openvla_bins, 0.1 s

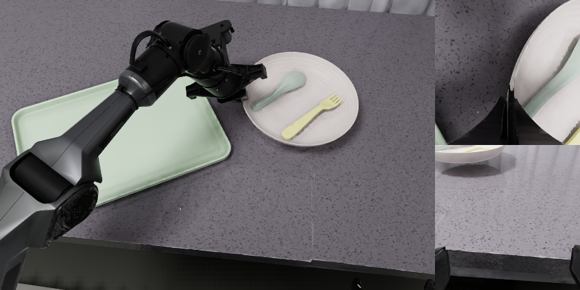R 256 209 577, 2 -64 77, 100 3 0, 100. L 46 -94 751, 43 20 88, 90 -20 -39, 3. Camera 645, 0 -53 -85

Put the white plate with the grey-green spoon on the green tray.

128 128 128 128 128 128 255 128 128 128 128 128 128 0
